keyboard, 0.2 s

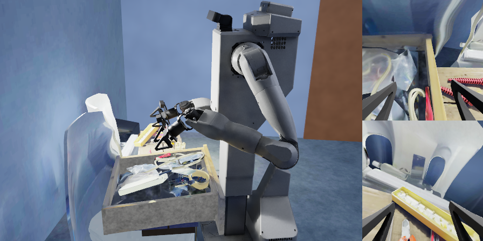R -166 744 2037, -93 34 -9, -20 -30 93, 89. L -112 683 1552, -78 62 -8, -9 1 100, 89. Camera 879, 0 34 94, 100 0 0

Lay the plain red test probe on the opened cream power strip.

L> f1 w6 k1 e4 l1
